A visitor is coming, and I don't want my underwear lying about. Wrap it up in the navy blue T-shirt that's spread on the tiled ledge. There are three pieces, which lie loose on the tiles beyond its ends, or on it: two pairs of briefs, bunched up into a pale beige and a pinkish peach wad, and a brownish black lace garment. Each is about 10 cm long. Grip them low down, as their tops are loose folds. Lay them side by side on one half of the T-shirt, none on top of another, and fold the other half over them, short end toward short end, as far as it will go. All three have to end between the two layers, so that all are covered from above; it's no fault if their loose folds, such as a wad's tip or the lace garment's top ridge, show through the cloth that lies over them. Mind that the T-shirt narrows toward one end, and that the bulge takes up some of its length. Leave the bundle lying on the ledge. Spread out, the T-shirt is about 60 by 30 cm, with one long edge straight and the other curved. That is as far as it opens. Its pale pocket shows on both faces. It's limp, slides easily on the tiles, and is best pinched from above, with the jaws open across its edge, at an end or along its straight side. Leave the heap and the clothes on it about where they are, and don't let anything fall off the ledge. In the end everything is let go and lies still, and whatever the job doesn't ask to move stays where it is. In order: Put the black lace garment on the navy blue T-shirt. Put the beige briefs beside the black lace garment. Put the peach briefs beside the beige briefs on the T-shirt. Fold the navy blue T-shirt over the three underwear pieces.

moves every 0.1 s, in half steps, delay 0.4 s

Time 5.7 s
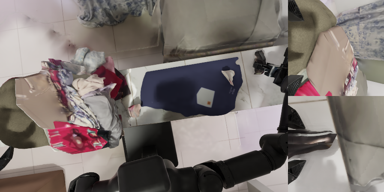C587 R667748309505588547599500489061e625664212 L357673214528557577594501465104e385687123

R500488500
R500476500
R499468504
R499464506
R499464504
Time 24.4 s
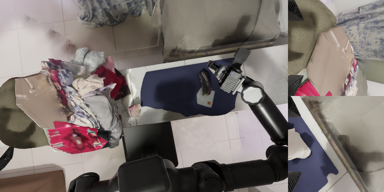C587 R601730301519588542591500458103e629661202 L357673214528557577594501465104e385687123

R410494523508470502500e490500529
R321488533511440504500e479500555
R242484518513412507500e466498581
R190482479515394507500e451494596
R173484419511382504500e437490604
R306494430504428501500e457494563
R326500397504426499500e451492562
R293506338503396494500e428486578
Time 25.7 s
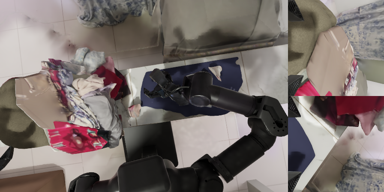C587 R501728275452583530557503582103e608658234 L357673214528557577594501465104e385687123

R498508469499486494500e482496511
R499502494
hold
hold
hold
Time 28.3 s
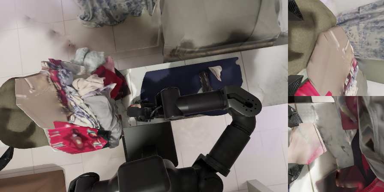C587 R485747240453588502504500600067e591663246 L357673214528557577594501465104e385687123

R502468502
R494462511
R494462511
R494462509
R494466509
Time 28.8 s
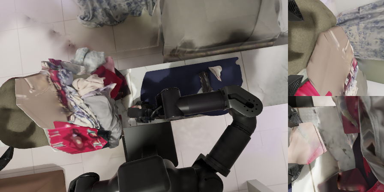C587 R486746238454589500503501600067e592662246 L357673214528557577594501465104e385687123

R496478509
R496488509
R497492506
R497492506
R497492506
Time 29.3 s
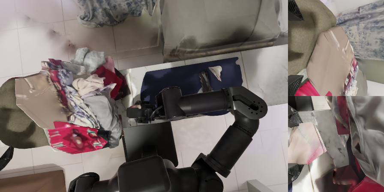C587 R486739239454589501504501600067e592659246 L357673214528557577594501465104e385687123

R495492505
R497494504
R498496502
hold
hold
hold
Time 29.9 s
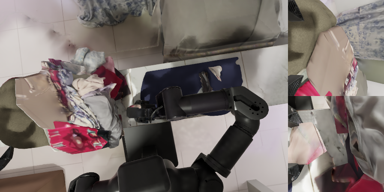C587 R486738239453588502504500600067e592658246 L357673214528557577594501465104e385687123

R499498506e500500500
R495496517499504504490e507500497
R493490537498508508490e514500492
R493486556496510511490e523498486
R494478574497514516490e530498481
R501472592499516518490e537500477
R509466603500516522490e542500471
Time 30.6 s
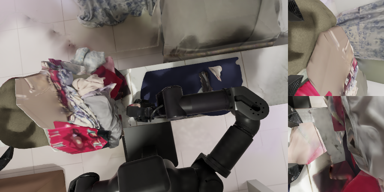C587 R485736242451587502505500600067e593658245 L357673214528557577594501465104e385687123

R523460616504516523490e547500466
R542456622506514522490e548500462
R557450625508510522490e549500456
R580450623510508520490e550502453
R602454615513506517490e551502449
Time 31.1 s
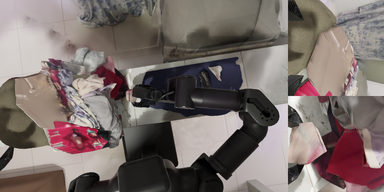C587 R484728263437577507515504599067e602658239 L357673214528557577594501465104e385687123

R623460601514504511490e549504444
R643468584515500505490e546506442
R659476565515498499490e544506439
R671492543511496494490e541506437
R677504520509496487490e537508436
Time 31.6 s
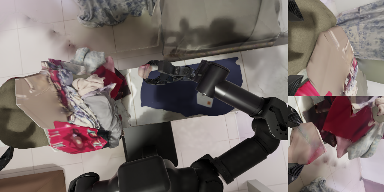C587 R502715292425563517519497598067e614658228 L357673214528557577594501465104e385687123

R686518497505496483490e533508433
R686526477502494480490e529510434
R685536460496494477490e524510437
R676540444492494476490e520510441
R663542434490496476490e517510444
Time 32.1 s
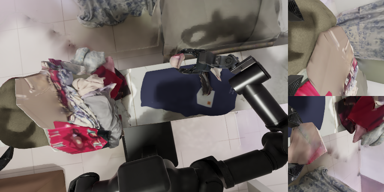C587 R543712302427566519512485598067e624660212 L357673214528557577594501465104e385687123

R650542427486498477490e514510448
R632536426485498481490e511510455
R611530430487498483490e508508461
R589526438489500486490e506506469
R562520453490500490490e503504476
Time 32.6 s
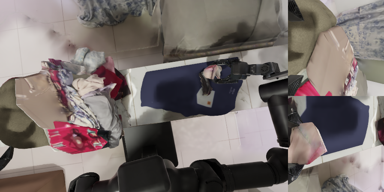C587 R587721289442581510501489599067e630662197 L357673214528557577594501465104e385687123

R536512472493500495490e502502488
R514506489e501502494
R505502495
R503502496
R502502498
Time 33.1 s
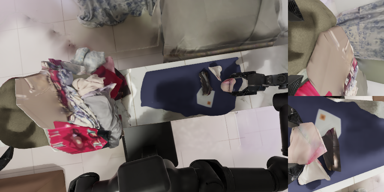C587 R610727274453588500498499600067e632663189 L357673214528557577594501465104e385687123

R502504498
R502504498
hold
hold
hold
R500512500
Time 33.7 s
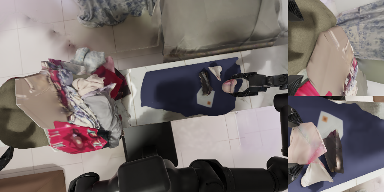C587 R612727273453588499498500600067e632664189 L357673214528557577594501465104e385687123

R498524500
R498530498
R500532498
R500532498
R498526498
R498526498
R498528498
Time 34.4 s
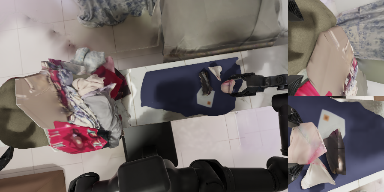C587 R612732273453588499498500600067e632664190 L357673214528557577594501465104e385687123

R500532498
R500532498
R498532498
R498526498
R498514498500502500521
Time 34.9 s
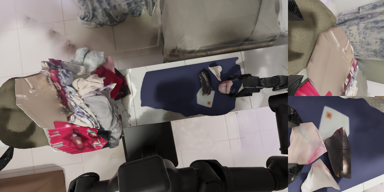C587 R611739273453588499498500600067e631664191 L357673214528557577594501465104e385687123

R500504498500502500521
R500502498500502500519
R502500500500500500508
hold
hold
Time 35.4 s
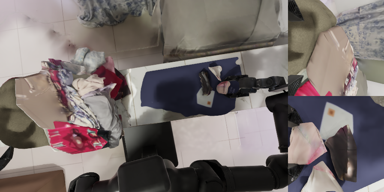C587 R611744272453588499499500600074e631664192 L357673214528557577594501465104e385687123

hold
hold
R498488500
R498476500
R502468502
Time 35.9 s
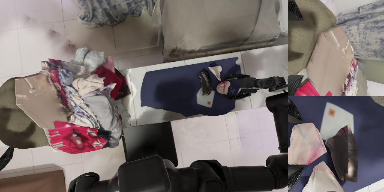C587 R611744272453588500499500600087e631664192 L357673214528557577594501465104e385687123

R502468502
R501468504
R501468504
R502476502
R502476502
R502472500
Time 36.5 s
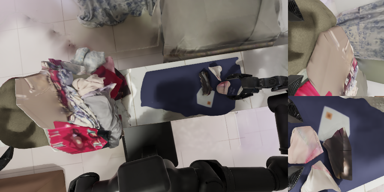C587 R611739272453588499499501600087e631664190 L357673214528557577594501465104e385687123

R502468502
R502468502
R501468504
R502468502
R502478502
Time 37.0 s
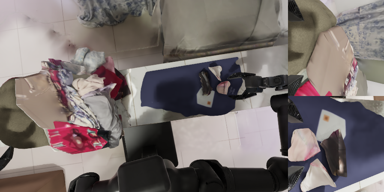C587 R611732272453588499499501600087e632664189 L357673214528557577594501465104e385687123

R502488502
R502496500
hold
hold
hold
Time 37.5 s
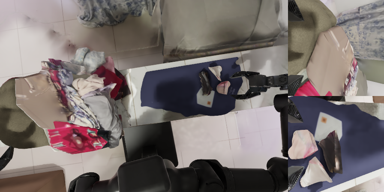C587 R611726272453588499499500600087e632664188 L357673214528557577594501465104e385687123

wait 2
R493500507e499500506
R469498523502494498500e498498520
R433498542505484495500e494494542
R395494557509474494500e488488563
R363490565512468492500e481482578
R339488563514464489500e472476590
R316488554517458487500e461468598
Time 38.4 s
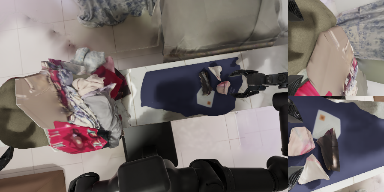C587 R607725275454589499496499600087e631663191 L357673214528557577594501465104e385687123

R303484542521452484500e449454604
R297482526524450480500e435444604
R296486502526448479500e424438599
R304496479526446479500e411430591
R320504459527446477500e401424579
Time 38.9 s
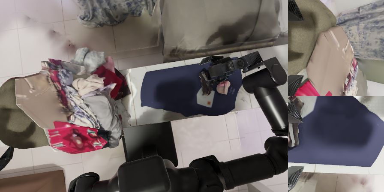C587 R569723291463593499466487593087e624657212 L357673214528557577594501465104e385687123

R343512448529448475500e394422565
R366520436529448475500e391422548
R392528428527450477500e390424534
R418534429527454477500e390430520
R443536434525458478500e397438509
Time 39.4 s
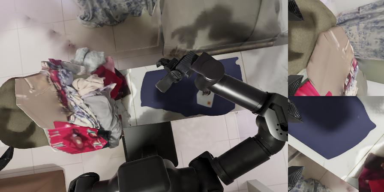C587 R520721289479597510426477564087e603641234 L357673214528557577594501465104e385687123

R465536438520462479500e406446500
R481534452516468481500e418456494
R491528462513474484500e430466491
R499522475510482490500e451476491
R503514484505490493500e471486494
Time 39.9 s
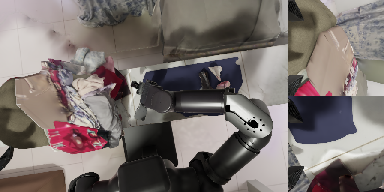C587 R496728273489596527404483523087e577624241 L357673214528557577594501465104e385687123

R503506494e486494497
hold
hold
hold
hold
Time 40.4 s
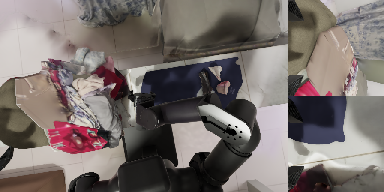C587 R494733265493594534401491505087e564617240 L357673214528557577594501465104e385687123

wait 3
R500512500500500500460
R500524500500500500460
R503532496500500500460
R503532496500500500476
R503526494498498500489e504530519
R503526494498498500495e508534520
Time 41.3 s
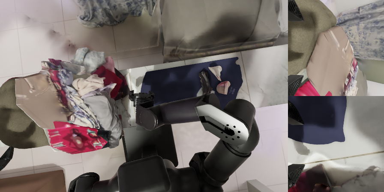C587 R494735265493594535401491505071e563617240 L357673214528557577594501465104e385687123

R501530494
R502532492
R501534494
R501526496e501530516
R503514496500500498462e508524512
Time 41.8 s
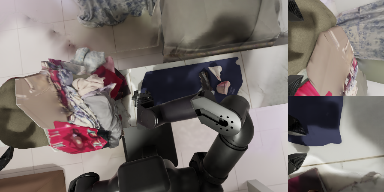C587 R494741266493593535401491505038e562623244 L357673214528557577594501465104e385687123

R501506496498502500462
R497502493498500502472
R505506493498500500491
R505506495498500500491
R503504494498500498491
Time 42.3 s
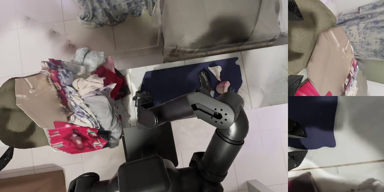C587 R494746266493593536400491505018e561628247 L357673214528557577594501465104e385687123

R503492496497500504491
R503478496498500510491
R502468500500500512491
R499466504500500512491
R499466506500500512491
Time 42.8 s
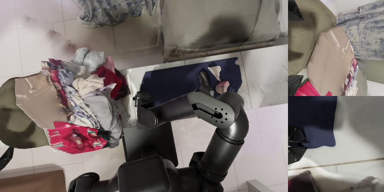C587 R494746265493593535401491505009e562628247 L357673214528557577594501465104e385687123

R499466506499500514491
R497464506499500514491
R497464506502500513491
R497464506502500513491
R497464506499500514491
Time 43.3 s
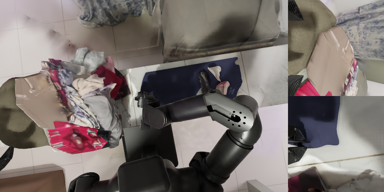C587 R495740264484593532402481505009e572626244 L357673214528557577594501465104e385687123

R497464507499500514491
R497466507502500513491
R497466506502500513491
R497464504499500514491
R497464506501500515491
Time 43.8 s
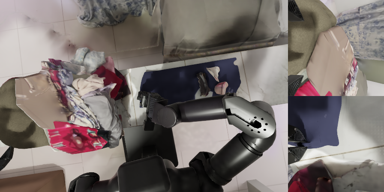C587 R495733264474592531405471506009e583625240 L357673214528557577594501465104e385687123

R497464507501502515491
R495464505499500514491
R495468505500500512491
R498468508502502513491
R499466506501500515491
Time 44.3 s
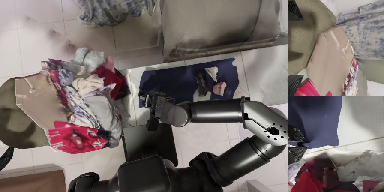C587 R495725264464588530408460506009e593625235 L357673214528557577594501465104e385687123

R497464504499500514491
R497464506499502514491
R497462507501502515491
R497470506502500513491
R499472504502500513491
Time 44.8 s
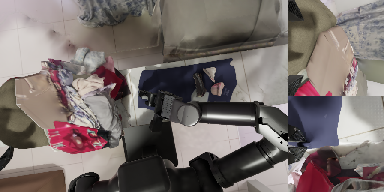C587 R495718264454584528413451507009e601628230 L357673214528557577594501465104e385687123

R501468506499500514491
R501464506499500514491
R502462509501502515491
R503464507501502516491
R505466507499500516491
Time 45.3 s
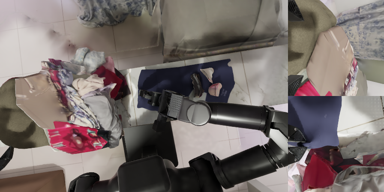C587 R494712264445579527419442508009e608631226 L357673214528557577594501465104e385687123

R509466508499500516491
R510466510501502516491
R511466508501502516491
R511468508501502515491
R506478509500502508491
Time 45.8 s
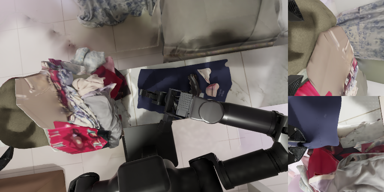C587 R495704264436572525427432509009e616637220 L357673214528557577594501465104e385687123

R503490507
R499494506
R499494504
R499494504
R499494504
